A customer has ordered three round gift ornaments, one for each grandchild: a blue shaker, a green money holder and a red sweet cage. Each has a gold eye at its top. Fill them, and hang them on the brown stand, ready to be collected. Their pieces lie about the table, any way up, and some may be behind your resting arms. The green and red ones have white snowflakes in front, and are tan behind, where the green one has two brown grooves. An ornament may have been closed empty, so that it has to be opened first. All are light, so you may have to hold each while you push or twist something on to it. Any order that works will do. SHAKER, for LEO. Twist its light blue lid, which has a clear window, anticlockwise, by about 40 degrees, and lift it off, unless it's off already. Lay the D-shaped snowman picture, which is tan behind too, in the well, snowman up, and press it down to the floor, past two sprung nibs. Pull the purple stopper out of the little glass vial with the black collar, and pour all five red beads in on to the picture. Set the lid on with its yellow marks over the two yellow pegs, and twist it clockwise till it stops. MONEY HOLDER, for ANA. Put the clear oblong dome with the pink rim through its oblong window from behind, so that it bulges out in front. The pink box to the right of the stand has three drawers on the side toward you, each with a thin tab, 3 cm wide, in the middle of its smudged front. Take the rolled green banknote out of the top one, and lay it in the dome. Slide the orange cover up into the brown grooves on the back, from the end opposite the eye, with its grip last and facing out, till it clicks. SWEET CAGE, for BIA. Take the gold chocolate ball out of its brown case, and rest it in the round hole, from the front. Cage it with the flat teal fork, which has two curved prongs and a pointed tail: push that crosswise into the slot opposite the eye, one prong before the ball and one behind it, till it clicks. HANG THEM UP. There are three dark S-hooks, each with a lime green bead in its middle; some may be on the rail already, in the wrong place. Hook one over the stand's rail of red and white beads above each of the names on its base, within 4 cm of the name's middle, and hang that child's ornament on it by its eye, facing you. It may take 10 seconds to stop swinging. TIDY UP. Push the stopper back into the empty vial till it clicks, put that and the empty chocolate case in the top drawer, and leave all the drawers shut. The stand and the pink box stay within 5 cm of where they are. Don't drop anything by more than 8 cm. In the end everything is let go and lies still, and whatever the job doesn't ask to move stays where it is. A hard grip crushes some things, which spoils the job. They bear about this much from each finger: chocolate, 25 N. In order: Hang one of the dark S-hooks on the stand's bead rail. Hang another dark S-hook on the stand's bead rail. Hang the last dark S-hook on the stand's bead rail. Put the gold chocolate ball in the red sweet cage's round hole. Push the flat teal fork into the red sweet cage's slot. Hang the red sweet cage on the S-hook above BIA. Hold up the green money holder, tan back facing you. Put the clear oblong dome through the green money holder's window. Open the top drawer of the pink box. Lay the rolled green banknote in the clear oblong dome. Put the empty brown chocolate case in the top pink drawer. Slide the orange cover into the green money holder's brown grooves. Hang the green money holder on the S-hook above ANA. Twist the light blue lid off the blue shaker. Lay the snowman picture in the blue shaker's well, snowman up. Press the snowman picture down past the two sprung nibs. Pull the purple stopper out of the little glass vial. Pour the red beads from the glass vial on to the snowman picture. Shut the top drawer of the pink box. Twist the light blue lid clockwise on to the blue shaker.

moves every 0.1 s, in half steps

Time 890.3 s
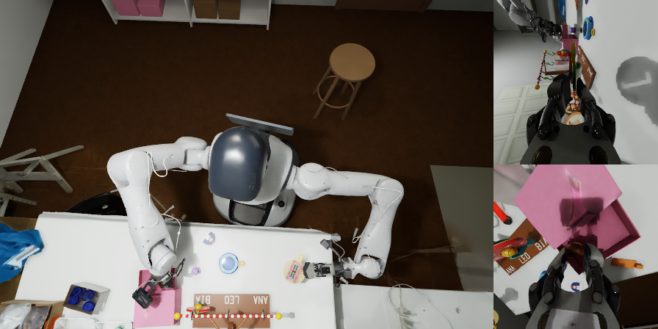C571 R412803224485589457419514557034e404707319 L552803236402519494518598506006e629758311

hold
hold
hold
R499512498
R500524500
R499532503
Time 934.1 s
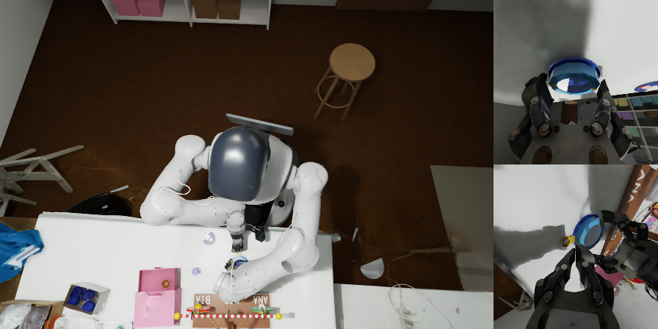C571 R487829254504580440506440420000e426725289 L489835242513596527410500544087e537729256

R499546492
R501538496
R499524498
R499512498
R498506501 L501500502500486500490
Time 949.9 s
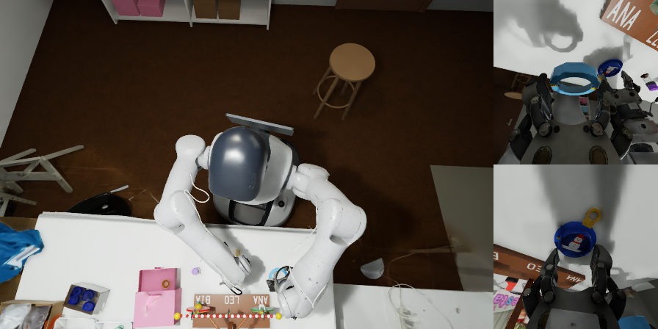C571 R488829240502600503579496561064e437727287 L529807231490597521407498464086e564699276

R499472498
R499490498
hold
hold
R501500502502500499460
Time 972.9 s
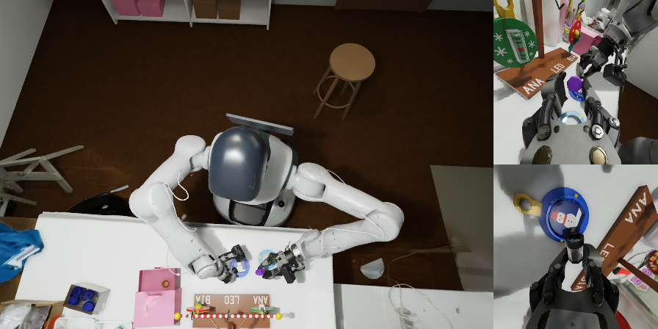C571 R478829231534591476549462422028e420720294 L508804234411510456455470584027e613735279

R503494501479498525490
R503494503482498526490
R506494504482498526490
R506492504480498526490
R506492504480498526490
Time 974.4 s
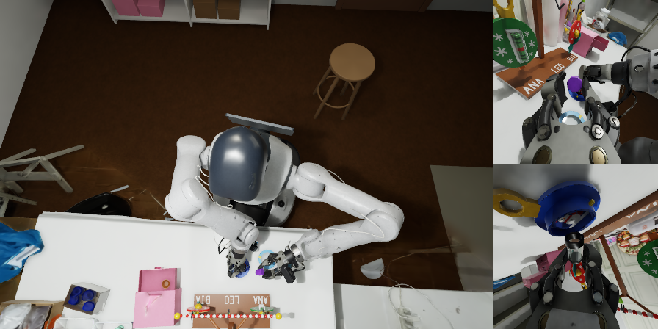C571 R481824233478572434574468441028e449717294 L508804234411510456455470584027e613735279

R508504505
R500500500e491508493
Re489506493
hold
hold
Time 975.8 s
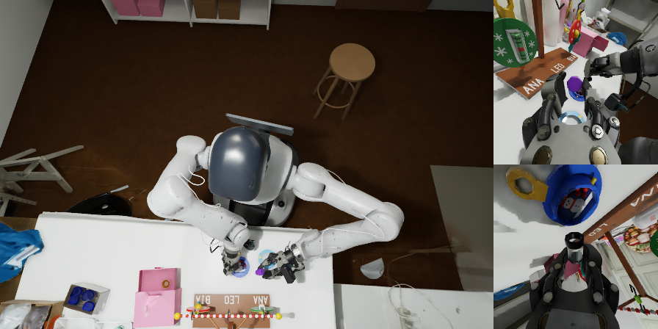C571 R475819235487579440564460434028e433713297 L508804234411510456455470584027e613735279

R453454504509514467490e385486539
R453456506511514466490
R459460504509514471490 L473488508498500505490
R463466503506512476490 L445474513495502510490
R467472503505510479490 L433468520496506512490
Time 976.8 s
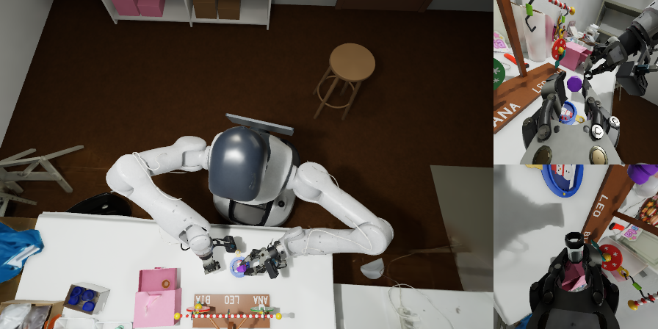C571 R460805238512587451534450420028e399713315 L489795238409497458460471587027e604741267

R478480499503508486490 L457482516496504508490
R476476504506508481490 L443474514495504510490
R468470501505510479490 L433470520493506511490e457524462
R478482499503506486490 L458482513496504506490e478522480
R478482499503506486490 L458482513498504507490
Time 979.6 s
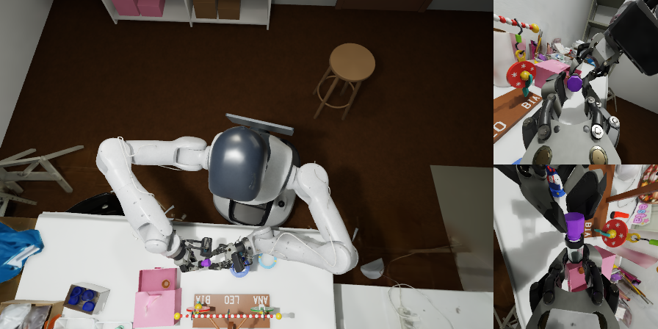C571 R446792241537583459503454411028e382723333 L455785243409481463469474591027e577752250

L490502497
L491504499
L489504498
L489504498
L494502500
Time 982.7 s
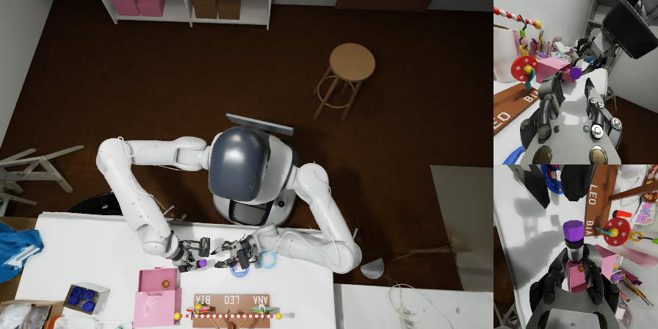C571 R442793240535586462506457410028e382722332 L461787246409481463469473591038e580753251

R426510478512498517490
R455508487510498509490
R455508487510498509490e517484483
R440510486514496514490e523482477
R424508478513496519490
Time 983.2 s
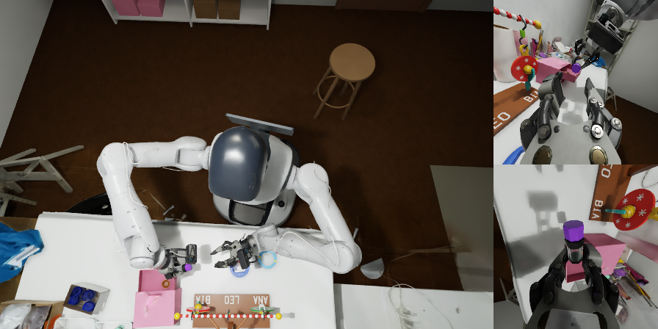C571 R427795237526593473514469406028e387719327 L461787246409481463469473591038e580753251

R454506485509498512490
R449506489509500514490
R436508487512496517490
R417508481514496522490
R448504487510498516490e567470463
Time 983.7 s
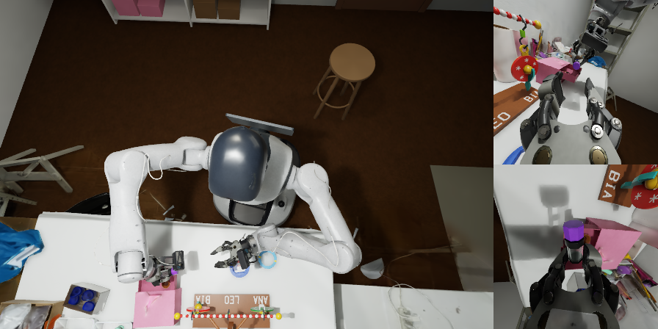C571 R413797233517597483520480404028e402709319 L461787246409481463469473591038e580753251

R448506487510498516490
R438508486512496517490
R435510485512498515490
R449510489509498514490
R462514490508498510490e532510465
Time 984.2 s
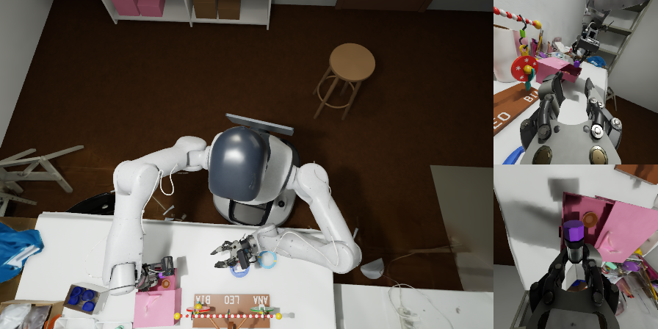C571 R401798230506599492525491404028e410710310 L461787246409481463469473591038e580753251

R472518493507498508490e533508467
R471516496505498509490
R478512497505500507490
R484510497e529506479
R487510498503500503490e537504478
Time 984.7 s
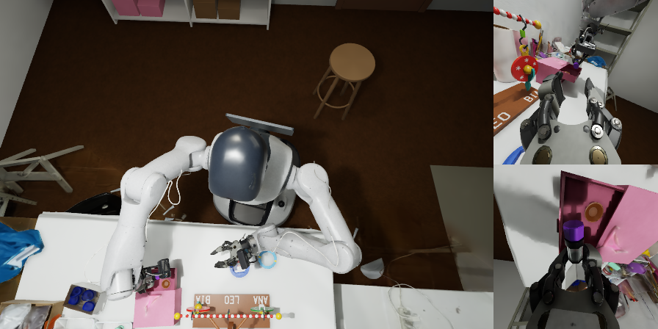C571 R396801229503600496526495404028e416712304 L461787246409481463469473591038e580753251

R482508498503498508490
R486508497
R487508498503498503490
R487506498e532508478
R493504498e534504481
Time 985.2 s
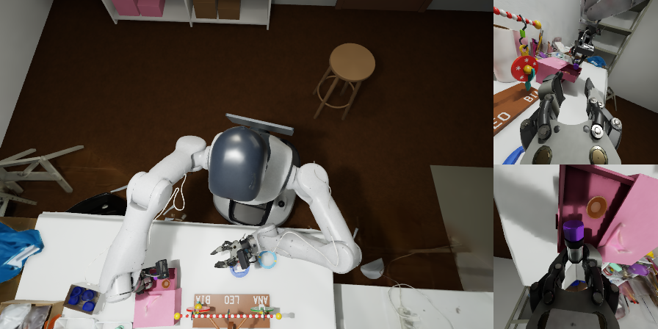C571 R394803229501600497527497404028e420713300 L461787246409481463469473591038e580753251

R490502502502500506490
hold
hold
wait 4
R500514500
R500528500
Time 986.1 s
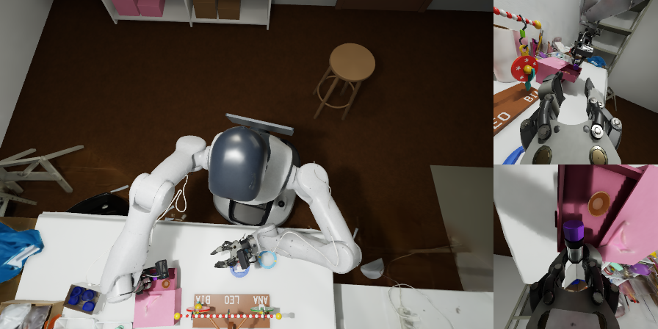C571 R393805229499600498527498404028e422714299 L461787246409481463469474591038e580753251

R501534502
R501532502e520512484
R501522502e524508485
R496512506
R499504503501500502514
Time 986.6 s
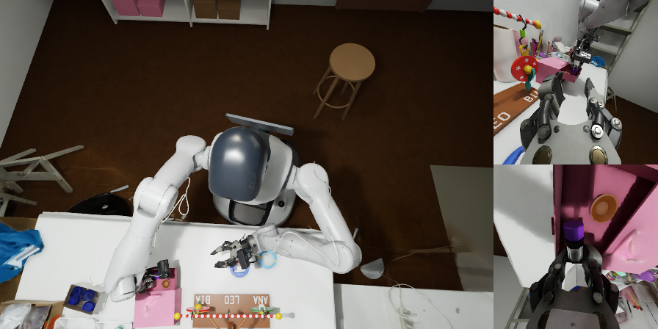C571 R393810229500600498527498404029e425716296 L461787246409481463469474591038e580753251

R501502502500500500510
R501502502500500500507
hold
hold
hold
R500476500
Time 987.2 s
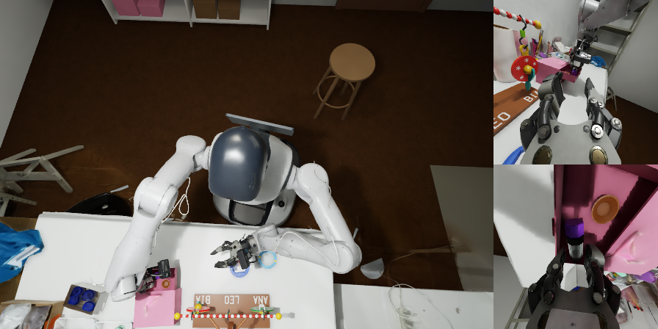C571 R393810229500600498527498404037e425715296 L461787246409481463469474591038e580753251

R500454500
R497442497
R497442497e527490503
R499466498e525496498
R497488497
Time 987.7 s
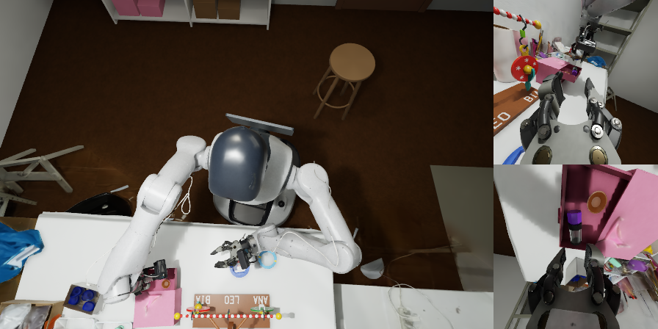C571 R393799229500600498527498404037e428713298 L461787246409481463469474591038e581752251

hold
hold
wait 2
R503488508495514493509 L514510493511496490540
R507476512490526484509 L529522485524490479540
R503468514487532481505 L535524485528490477540
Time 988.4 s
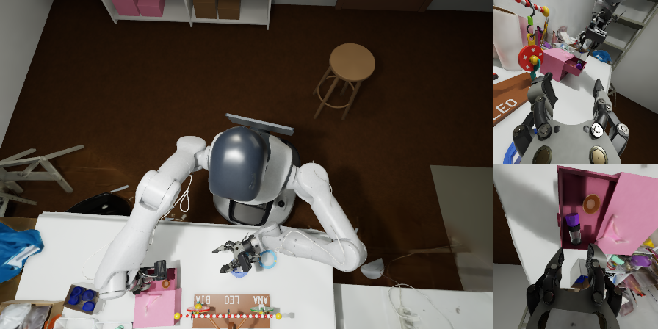C571 R394796230507600493515492401045e428710301 L464791244410495458462467586076e586750254

R501468515487532481500e511474526 L535522485526490478525
R502474516488532483500e519476523 L536522483525490476513
R500480519488532485500 L535522485525490476500
R504490518488530483500 L535520485525490476500e545486531
R504496518488530483500 L533520486526490478500e542490529
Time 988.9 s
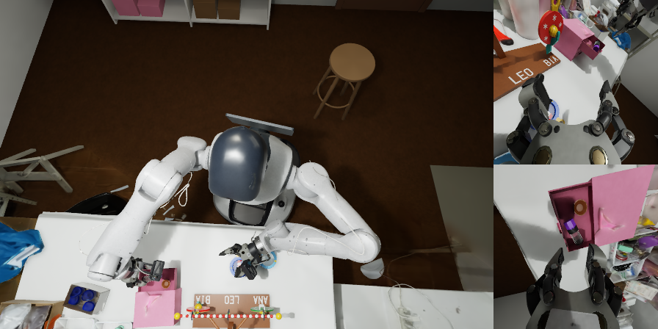C571 R396792233519595477484480403045e430704307 L474800240416527452445458572095e596743260

R504504518488532483500e518486515 L535516485526488478500
R504508518488532483500e521488512 L534520488525490476500
R503512520489530483500 L533516490526490478500
R503512520489530483500 L535518492526490478500
R504512518488532483500 L535518492523490477500
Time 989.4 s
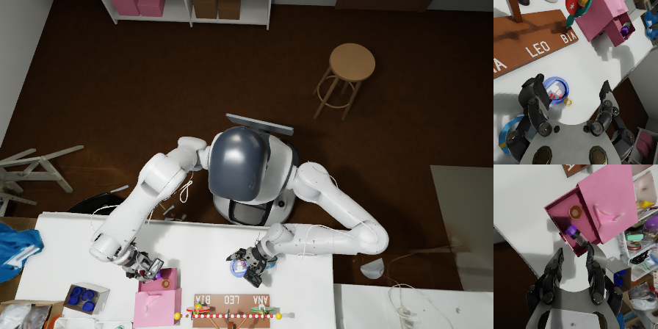C571 R398794236525588459453474416045e433701310 L484807238431557456429456554095e601739265

R506512517488532483500 L538520493525490476500
R505512519489532483500 L537520497526490478500e505494507
R505512519489530483500e491484527 L537520497525488476500e501494504
R504512518489530483500e487484528 L537520504526490478500
R510510516486532479500 L536520506526492478500
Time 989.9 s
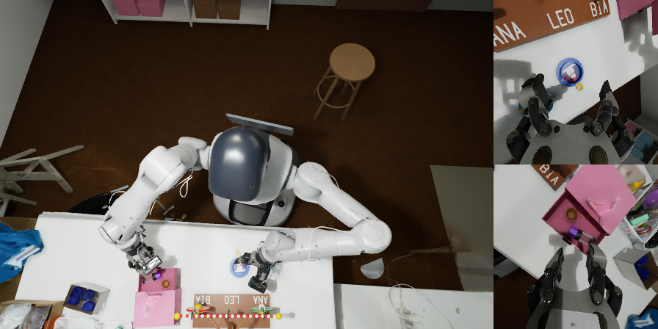C571 R399796239524579444429475434045e433699315 L494814239448578466416461538095e602736266

R511512517487532481500 L541522507525490476500
R507514519489530481500 L539522509525490476500
R507518519489530481500e486494516 L541524513525490476500e473464495
R506522517489532481500e480494516 L541524515527490475500e466458495
R512532517489530481500 L545524513527490473500
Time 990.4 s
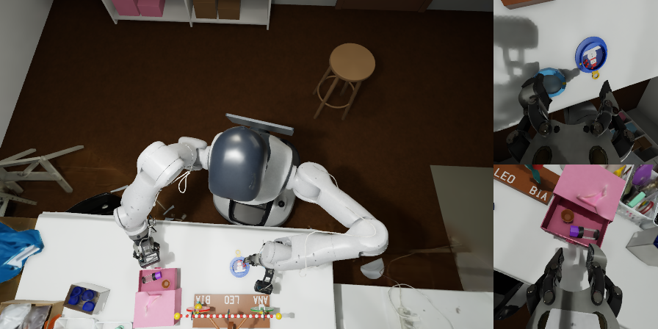C571 R400801243517566427409482464045e431697317 L507821243473595487405476520095e596728265

R512538517487530481500 L545524512525488474500
R513546519489528481500 L540524515523490477500
R511546517494522483500 L533520514521492482500e458464496
R509540514495518487500 L527516511518494485500e457458499
R508530510494514489500e462512495 L527512503512494485500
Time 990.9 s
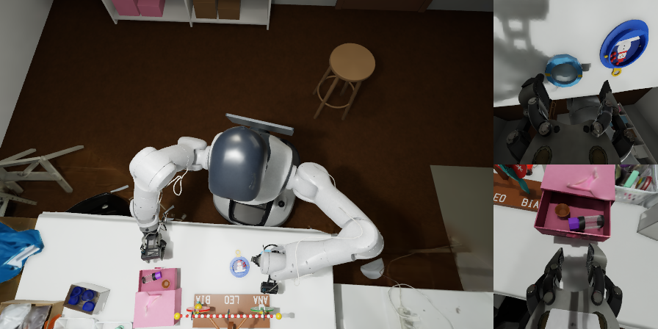C571 R401810246507557418401492486045e425700314 L516826247490599504401490509095e587721264

R510526509497512491500e463512498 L518510504510496488500
R506520506497510491500 L515508507510496492500e468474501
R508516505497506492500 L512508504506498494500e466468506
R504514505498506494500 L515506501504498492500
R503514503498506494500 L510504505506498494500
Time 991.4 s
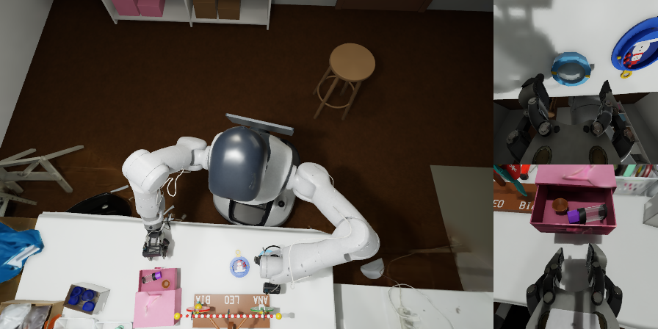C571 R402814247504554416400497493045e419703313 L519828248497599510400496506095e581717264

R503514503498508494500 L510506505506498494500e467478503
R506514504498506494500 L510506505506498494500e462472505
R506510504 L511502500502498495500
R503506503
hold
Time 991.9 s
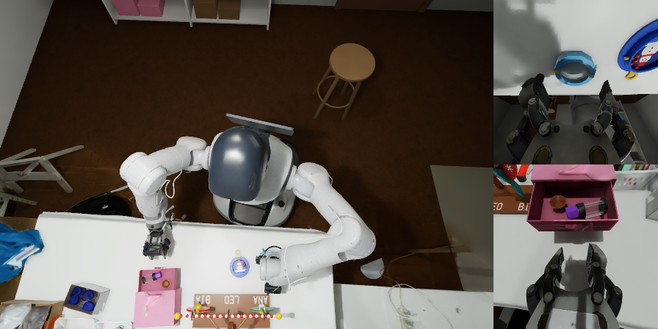C571 R402816248503553415400500497045e417705312 L521829249500599513400499505095e576714264

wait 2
R503500486
R503500473
R502500465501500502500
R503502467
R504500458
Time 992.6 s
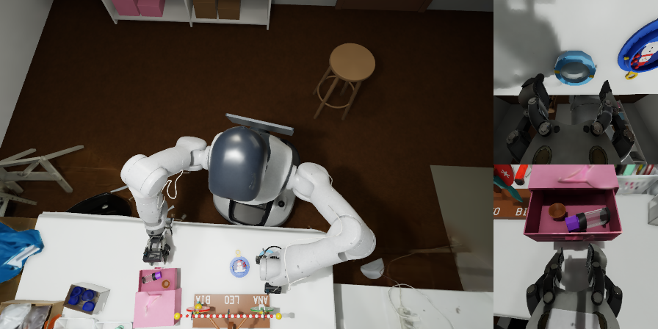C571 R402816241502553415400499497045e417705310 L521829249500599514400499505095e576714264

R503500450
R506498445e487510494
R506498445e485510495
R503498444
R503498444
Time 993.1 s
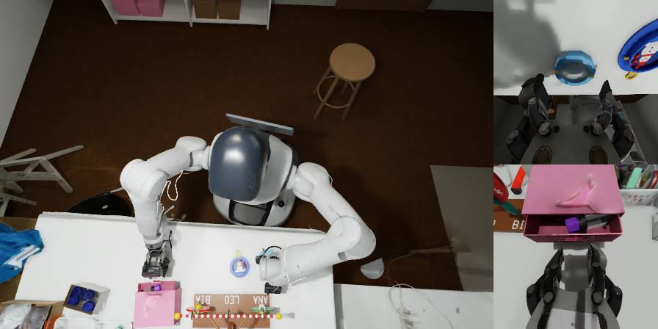C571 R403816227502553415400499497045e416708308 L521829249500599514400499505095e576714264

R502500453
R504500458
R504500475
R503500484e491504499
R502500487e489504500
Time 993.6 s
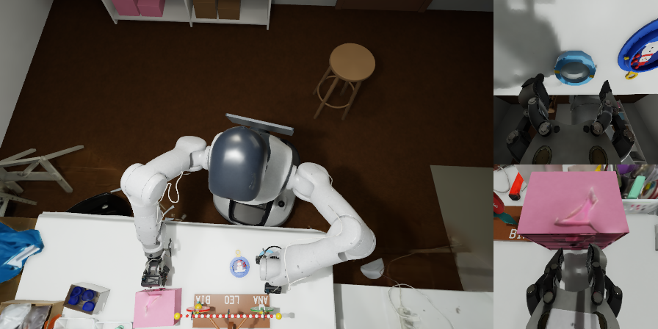C571 R403816220502553415400499497045e416710306 L521829249500599514400499505095e576714264

R500494500
R500490513
R499488515
R498490511
R498492511
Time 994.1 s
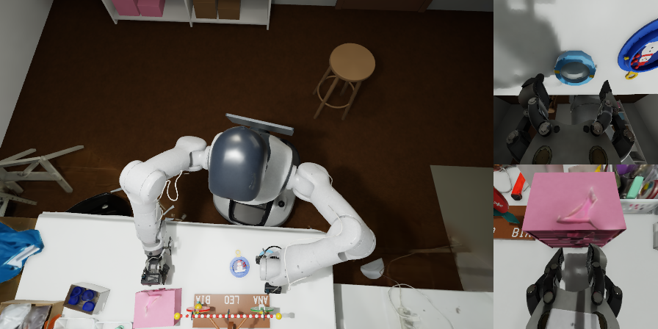C571 R403814222502553415400499497045e416708308 L521829249500599514400499505095e576714264

R500492511
R500492511
R500490511
R498492507
R498496501
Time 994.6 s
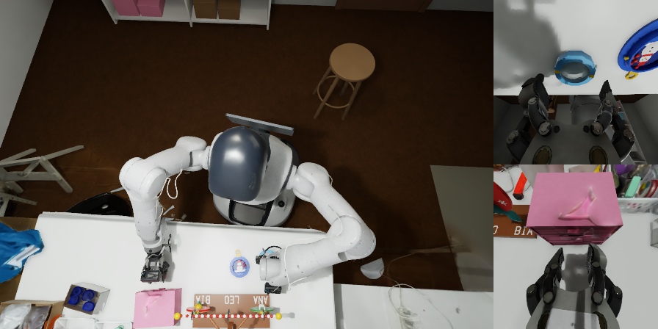C571 R403813224502553415400499497045e416707309 L521829249500599514400499505095e576714264

hold
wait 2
L498520501
L499540503
L500540506
L501532504e475504490
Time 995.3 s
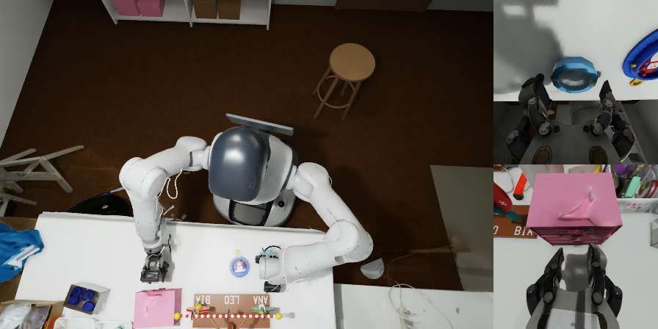C571 R403813224502553415400499497045e416707310 L520835249499599514400498505095e574717262

L500520500e473494497
L506510498
L501502497500498500460
L499500498500498500460
L499500498500500500460
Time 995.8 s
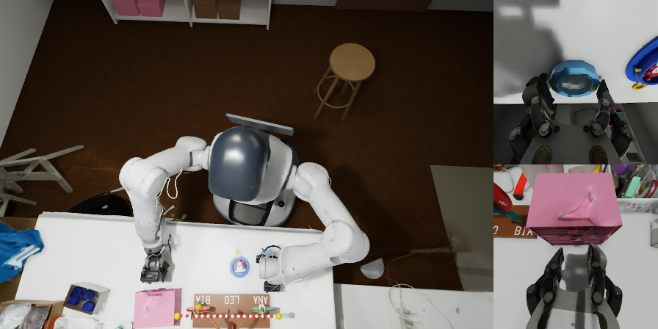C571 R403813224502553415400499497045e416707310 L521837250499599514400499504085e572716262

L501500497500500500460
L501500497500500500460
L500460500
L500420500
L495440493
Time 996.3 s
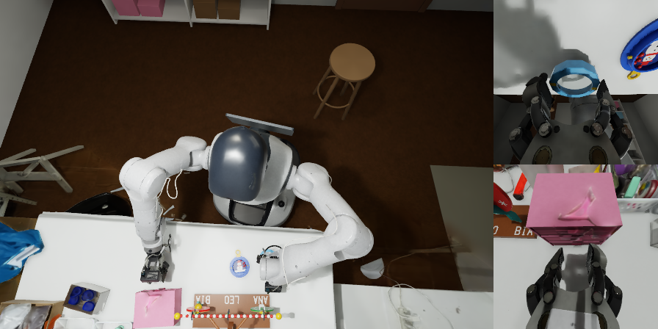C571 R403813224502553415400499497045e416707310 L521828250500599514400499504085e573712265

L496480495
hold
hold
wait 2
R527506511503508490460
R555510523507516483460
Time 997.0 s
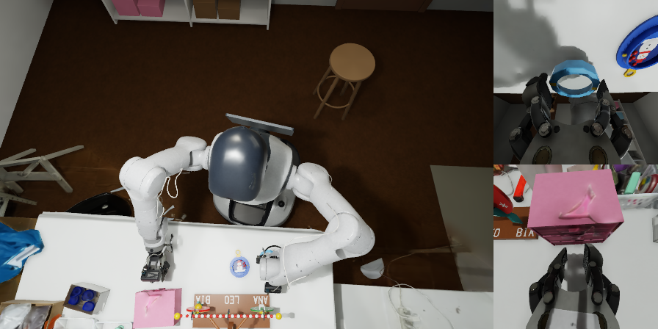C571 R404813225501553415400502500031e416706310 L521827249499599514400499504085e574711266

R564512524509512484469
R564510524509512484489 Le479486507
R566512525508514482500e492494513 Le476482509
R566512523509510484500e489498510 L504500499
R564512524508512482500
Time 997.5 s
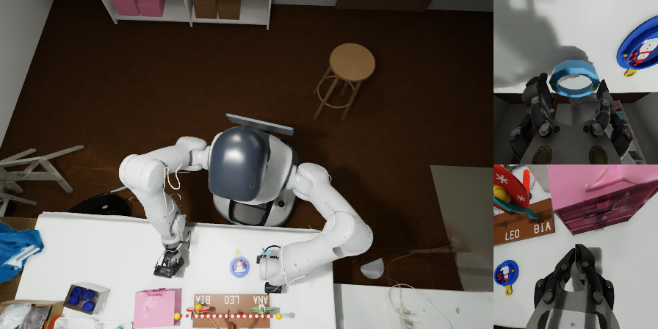C571 R421817232498561421403518516000e416704313 L521827249500599514400499504085e571709267

R566510525508516480500
R564510524508512482500
R566512523508510482500 Le481488507
R567514527508514482500 Le481488507
R563514526509512484500
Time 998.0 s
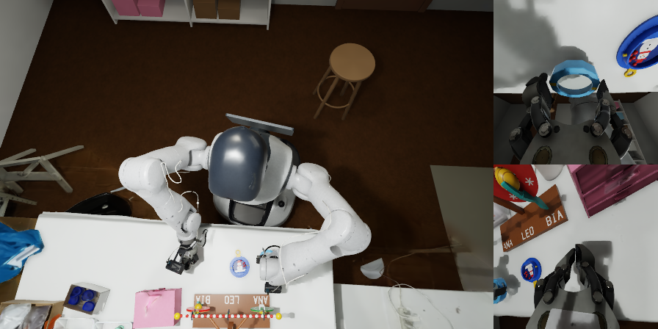C571 R436820238498566425411532531000e416705312 L521827249500599514400499505085e570707268

R565514526508512482500e487514488
R569514526508514480500e485520482
R565514526508512482500
R563514526511512483500 L472498493497490499490
R568516529510514481500 L442494487494480500490
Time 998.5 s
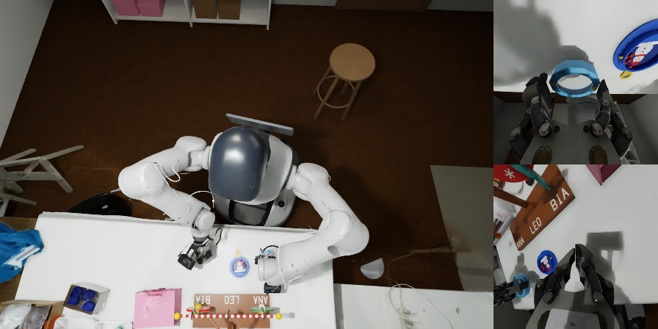C571 R451822244498572431422543546000e414709308 L517827249499599513400500498085e567707268

R565514526509510484500 L437494484492484501490
R565516528508510482500 L440496486492484501490e445492501
R569514526508514480500 L435496485491480499490e434490507
R565514526509510484500 L443494484491482499490
R565514526509510484500 L439494484492482501490
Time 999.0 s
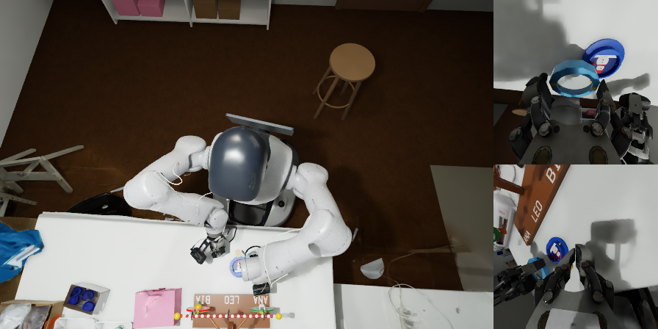C571 R466825250502577436436550558000e417714301 L502825245498600506402499481085e554706268

R565514526508514482500 L439494484491480499490
R560514525509512484500 L442494487491484499490e433490520
R538510516507504491500 L468498493494492500490e449488523
R532508512504504492500 L485506488496496499490
R533508514503506490500 L488512491497494499490
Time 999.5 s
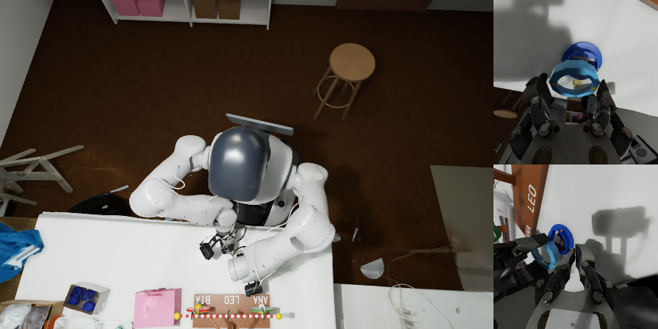C571 R477828254505579439448554566000e420719296 L492825243497600501405498470085e543705270

R533508516505504492500 L487514494
R524506515506504494500 L490512495498498501490e472500510
R520504510502504495500 L490510495e471498513
R518504508502502495500 L496506495497498499490
R518504508 L494504494
